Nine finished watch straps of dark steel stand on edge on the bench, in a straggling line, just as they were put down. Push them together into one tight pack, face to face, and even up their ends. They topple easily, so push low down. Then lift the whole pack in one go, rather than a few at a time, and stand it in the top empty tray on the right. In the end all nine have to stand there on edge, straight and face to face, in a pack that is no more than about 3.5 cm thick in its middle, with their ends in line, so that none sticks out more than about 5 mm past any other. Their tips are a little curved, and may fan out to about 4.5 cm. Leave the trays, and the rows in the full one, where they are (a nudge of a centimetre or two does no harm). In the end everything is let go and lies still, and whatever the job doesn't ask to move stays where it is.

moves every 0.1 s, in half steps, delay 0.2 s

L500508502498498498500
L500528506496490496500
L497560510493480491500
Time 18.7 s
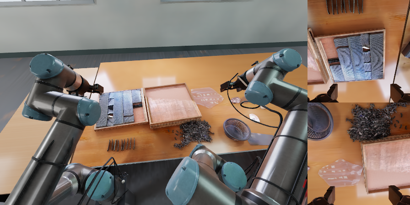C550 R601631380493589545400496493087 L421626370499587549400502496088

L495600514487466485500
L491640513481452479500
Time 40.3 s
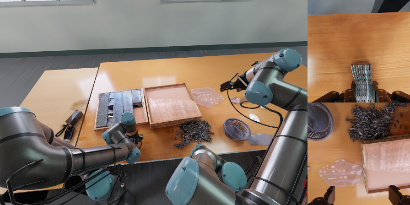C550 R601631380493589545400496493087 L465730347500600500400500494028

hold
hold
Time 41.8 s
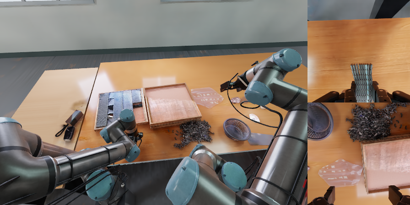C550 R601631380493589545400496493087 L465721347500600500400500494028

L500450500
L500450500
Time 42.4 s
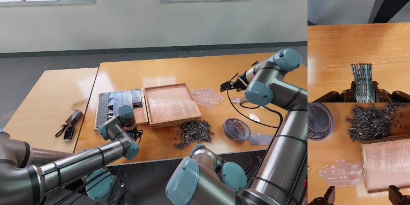C550 R601631380493589545400496493087 L465713347500600500400500494028

L500452500
L500462500
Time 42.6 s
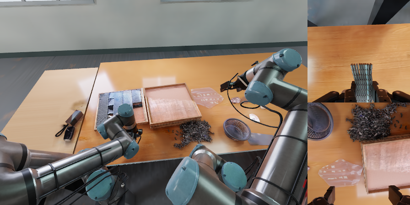C550 R601631380493589545400496493087 L465711347500600500400500494028

L500474500
L500486500
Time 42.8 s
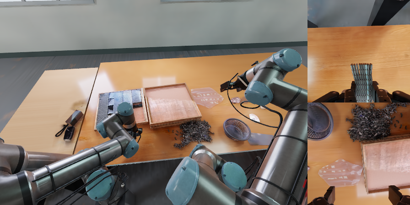C550 R601631380493589545400496493087 L465707347500600500400500494028

L502492500
L502496500
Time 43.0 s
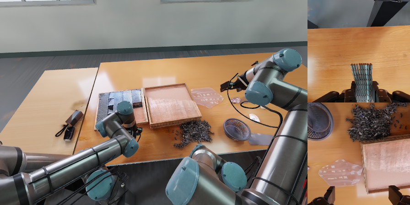C550 R601631380493589545400496493087 L465706347500600500400500494028

hold
hold
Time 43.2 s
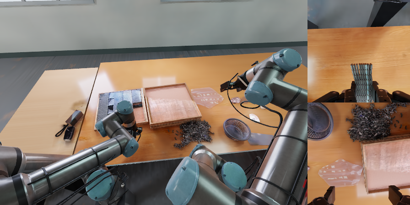C550 R601631380493589545400496493087 L465705347500600500400500494028

hold
hold
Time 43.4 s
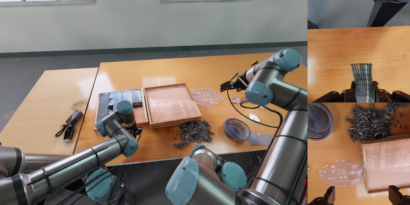C550 R601631380493589545400496493087 L466705347500600500400500494028

L507500511
L515500519500498500490
L522498528
L526496534
L524496532
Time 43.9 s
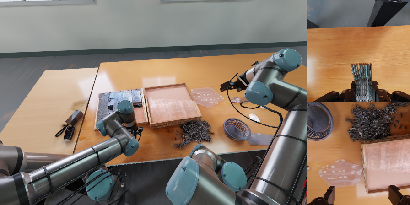C550 R601631380493589545400496493087 L467705349500600500400500494028

L526498532
L528498534500498500490
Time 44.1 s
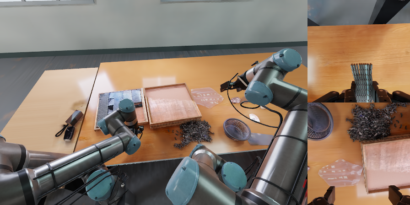C550 R601631380493589545400496493087 L468705350500600500400500493028

L530500534
L530500536500496500490
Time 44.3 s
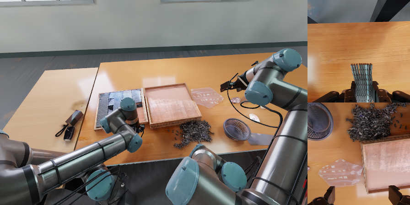C550 R601631380493589545400496493087 L470705353500600500400500493028

L526500532
L528500534
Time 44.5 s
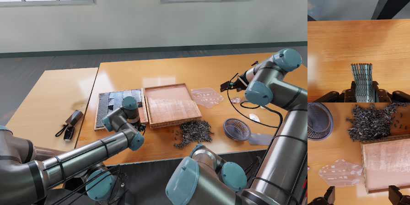C550 R601631380493589545400496493087 L472705355500600500400500492028

L528500534
L530500536
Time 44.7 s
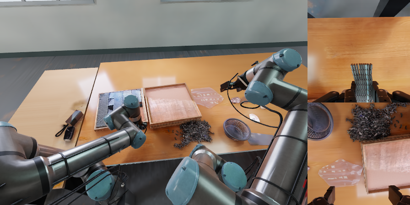C550 R601631380493589545400496493087 L473705357500600500400500492028

L529500538
L526502534500498500490
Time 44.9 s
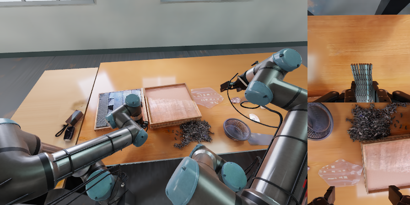C550 R601631380493589545400496493087 L475705359500600500400500491028

L526502534
L528502534
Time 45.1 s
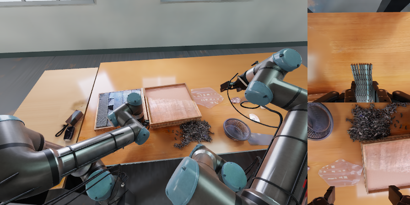C550 R601631380493589545400496493087 L477704361500600500400500491028

L530500536500496500490
L530500536
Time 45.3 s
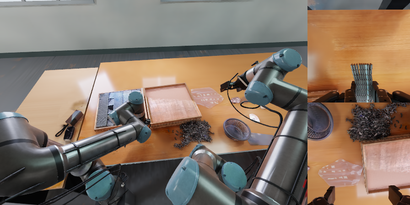C550 R601631380493589545400496493087 L478705363500600500400500491028

L526500532
L526500534
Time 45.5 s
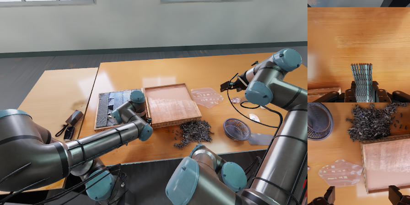C550 R601631380493589545400496493087 L480705365500600500400500490028

L528500534
L530502536
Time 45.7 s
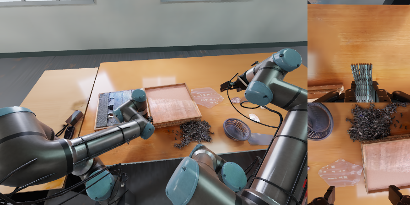C550 R601631380493589545400496493087 L482705367500600500401500490028

L530502536500498500490
L526502532
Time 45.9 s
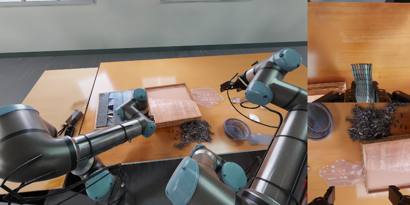C550 R601631380493589545400496493087 L484704369500600500401500489028

L526500534
L528500534500496500490
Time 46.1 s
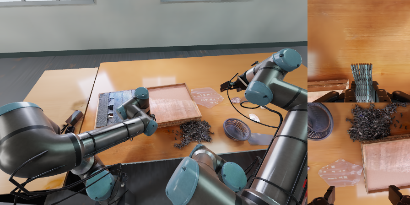C550 R601631380493589545400496493087 L486705371500600500401500489028

L530500536
L529502538
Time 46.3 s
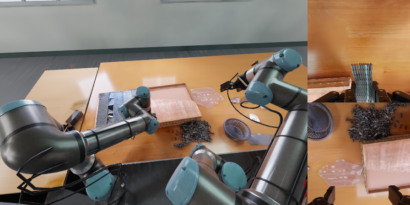C550 R601631380493589545400496493087 L487705373500600500401500489028

L526502534
L526502534
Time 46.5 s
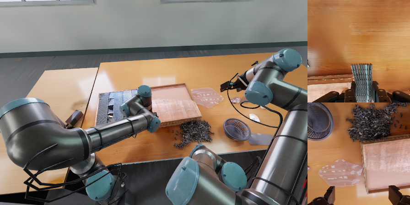C550 R601631380493589545400496493087 L489704375500600500401500488028

L528502534
L528500536500498500490
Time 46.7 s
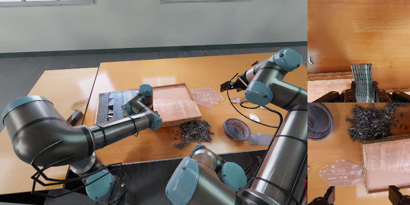C550 R601631380493589545400496493087 L491705377500600500401500488028

L530500536
L526500532
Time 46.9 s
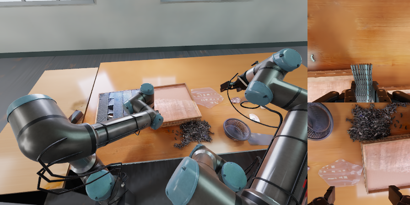C550 R601631380493589545400496493087 L493705379500600500401500487028

L526502532
L526502534500496500490
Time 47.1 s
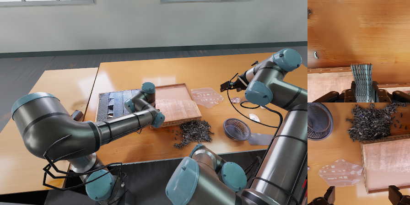C550 R601631380493589545400496493087 L494704381500600500401500487028

L528502536
L530502536
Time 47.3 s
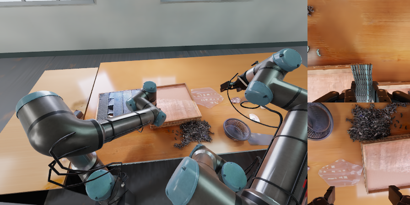C550 R601631380493589545400496493087 L496704383500600500401500487028

L526502532
L526502532
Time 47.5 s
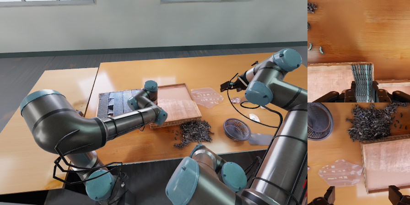C550 R601631380493589545400496493087 L497704385500600500401500486028

L526504534
L528506536500498500490
